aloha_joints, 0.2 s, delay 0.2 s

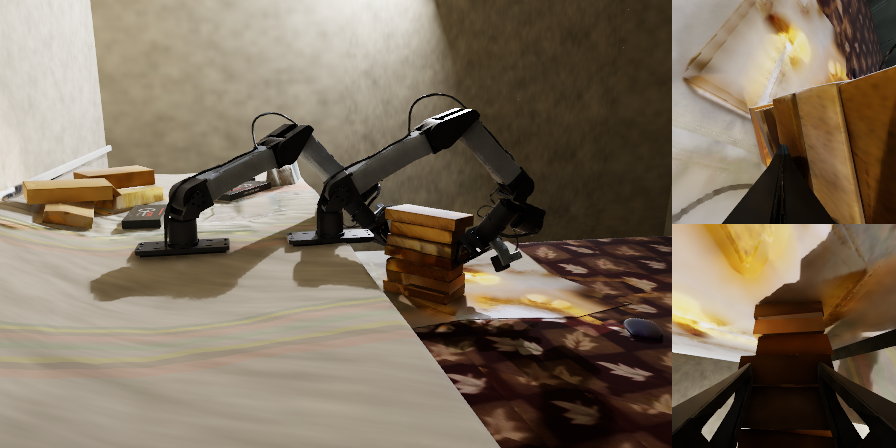R joints -90 151 107 -68 -27 47, 79 -549 128, 45 34 -82, -61 79 -1, 71. L joints -57 162 122 -21 34 -13, 249 -393 123, -25 -65 -72, -72 -37 59, 0. Camera -1151 50 559, 95 -19 -25, -20 -98 0
[-0.995, 2.822, 2.135, -0.360, 0.598, -0.223, 0.00, -1.565, 2.641, 1.869, -1.185, -0.470, 0.828, 0.72]

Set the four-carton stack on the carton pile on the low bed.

[-0.967, 2.821, 2.121, -0.375, 0.584, -0.206, 0.00, -1.586, 2.687, 1.961, -1.230, -0.424, 0.799, 0.72]
